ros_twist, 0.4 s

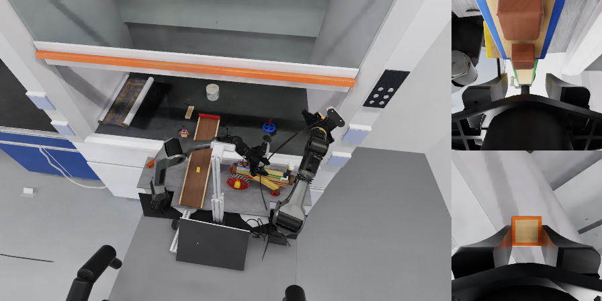R 261 -349 389, 93 -17 -34, 34 78 53, 31. L 171 -188 109, -6 -74 -67, 100 -5 -4, 55. Camera -461 -101 1108, 57 10 -82, 17 -98 1

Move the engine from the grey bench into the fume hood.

right_twist: {linear: {x: 0.000, y: 0.000, z: 0.000}, angular: {x: 0.00, y: 0.00, z: 0.00}}
right_gripper: {position: 0.015}
left_twist: {linear: {x: 0.000, y: -0.004, z: -0.014}, angular: {x: 0.00, y: 0.00, z: 0.00}}
left_gripper: {position: 0.052}
